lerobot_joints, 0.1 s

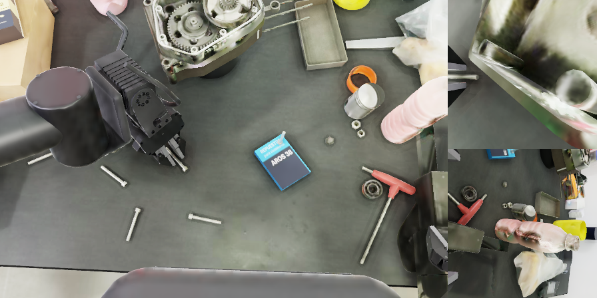R joints 56 -8 -41 -159 -22 50 33, 256 -322 143, 78 24 -58, 28 -96 -3, 107. L joints 122 133 96 -107 174 -12 75, 361 118 23, -21 -22 -95, 72 -70 1, 15. Camera 148 14 778, 29 2 -96, 5 -100 0
{"right_j1.pos": 55.6, "right_j2.pos": -7.9, "right_j3.pos": -40.7, "right_j4.pos": -159.5, "right_j5.pos": -22.3, "right_j6.pos": 50.0, "right_j7.pos": 32.9, "right_grip.pos": 100, "left_j1.pos": 121.7, "left_j2.pos": 132.6, "left_j3.pos": 96.0, "left_j4.pos": -107.2, "left_j5.pos": 173.7, "left_j6.pos": -11.8, "left_j7.pos": 74.5, "left_grip.pos": 14}

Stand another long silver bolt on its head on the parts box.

{"right_j1.pos": 55.6, "right_j2.pos": -7.9, "right_j3.pos": -40.7, "right_j4.pos": -159.5, "right_j5.pos": -22.3, "right_j6.pos": 50.0, "right_j7.pos": 32.9, "right_grip.pos": 100, "left_j1.pos": 122.8, "left_j2.pos": 133.3, "left_j3.pos": 96.3, "left_j4.pos": -106.4, "left_j5.pos": 173.3, "left_j6.pos": -11.4, "left_j7.pos": 74.2, "left_grip.pos": 13}
